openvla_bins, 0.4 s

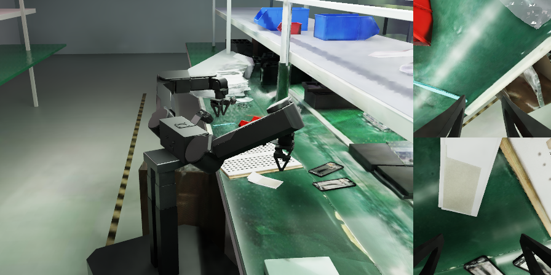R 314 108 1739, -2 93 36, 30 -34 89, 97. L 76 -129 2320, 1 95 32, -68 24 -69, 45. Base. Camera 776, 0 -94 -34

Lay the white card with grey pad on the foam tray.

92 123 130 124 158 134 248 128 129 128 131 129 130 114 128 128 128
